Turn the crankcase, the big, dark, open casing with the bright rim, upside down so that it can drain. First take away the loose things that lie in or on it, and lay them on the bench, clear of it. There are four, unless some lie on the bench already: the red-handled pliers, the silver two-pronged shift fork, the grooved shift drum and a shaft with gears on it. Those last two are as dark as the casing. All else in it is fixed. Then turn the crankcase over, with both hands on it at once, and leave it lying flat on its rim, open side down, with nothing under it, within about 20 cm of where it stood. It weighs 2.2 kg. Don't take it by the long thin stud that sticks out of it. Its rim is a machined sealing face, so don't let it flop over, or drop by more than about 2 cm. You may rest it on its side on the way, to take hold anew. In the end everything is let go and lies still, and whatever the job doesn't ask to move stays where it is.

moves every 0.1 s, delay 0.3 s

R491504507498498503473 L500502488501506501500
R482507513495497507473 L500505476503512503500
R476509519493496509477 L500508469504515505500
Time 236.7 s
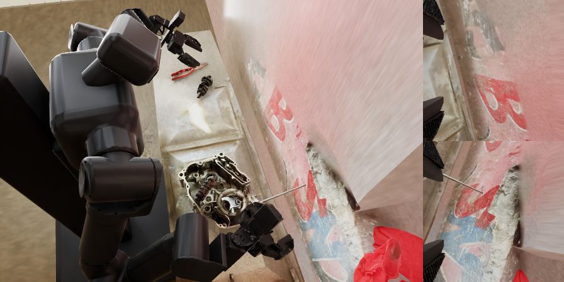C556 R552707317566558548558503418082e438693277 L492708498581558495493500400082e379684449

R476507522493495508488 L500508466504516505500
R475508522495493506500 L500508464504517504500
R486504514496496505500 L499506479502510503500
R484506512494498508500e538469451 L499506479502510503500
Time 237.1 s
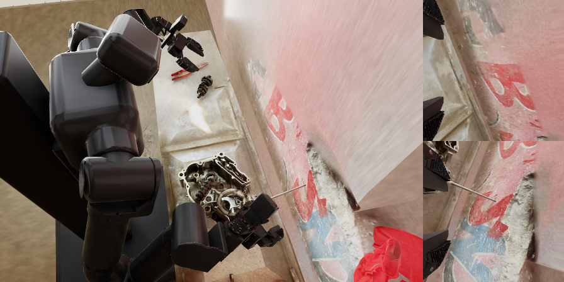C556 R543712323556569545561503421056e442693274 L493710487576563482474504404082e377681452

R477509517492498511500e556459440 L499507471503514504500
R470507516489497514500e567452439 L500508464504517505500
R460503519487496516500e575438434 L500509464504517505500
R453501520486495518500e582425433 L499508464504518505500
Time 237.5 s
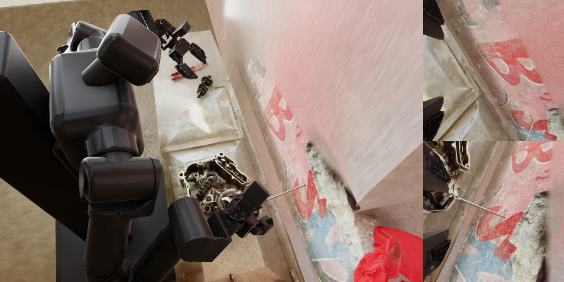C556 R538716330549573547566504425056e447689268 L493712476569567471457506410082e376677456

R446505518484497522500e588421444 L499508464504518505500
R442511512482499525500e590426461 L499508465504517504500
R443517505479500526500e586439480 L500507465504517504500
R447523500478500524500e576458499 L500507465504517504500
